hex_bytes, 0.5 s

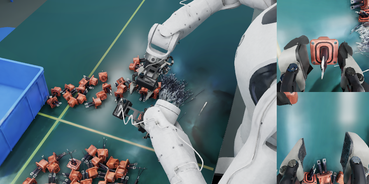R 2 883 833, -37 83 -42, -91 -22 36, 54. L 19 901 737, -21 74 63, 44 -50 74, 40. Camera 1001, 0 72 70, 100 0 0

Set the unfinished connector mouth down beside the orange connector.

5AAA958857FE5857838BA6BB6FB7329ED6E39D6CD7
